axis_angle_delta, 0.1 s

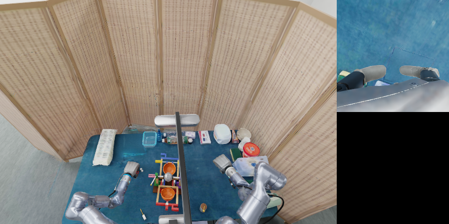R 398 -330 185, 0 0 -100, 91 42 0, 21, tips -11 100 116, -23 126 134, -28 81 85, -45 83 78, -63 85 72. L 443 223 75, 8 -29 -95, 98 -17 13, 17, tips -5 94 116, 14 115 144, 16 84 79, 34 90 74, 51 88 66. Camera -97 30 1247, 69 -3 -72, -4 -100 0

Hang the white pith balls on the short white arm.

right position: 0.0 0.0 0.0; rotation: -0.01 -0.55 0.84 0.1; gripper: 2.7; thumb: 0.0 0.0 0.0; index: 0.0 -0.1 0.0; little: 0.0 0.0 0.0
left position: -1.0 -0.5 3.6; rotation: 0.56 -0.50 -0.66 9.9; gripper: 1.5; thumb: 0.0 0.0 0.0; index: 0.0 0.0 0.0
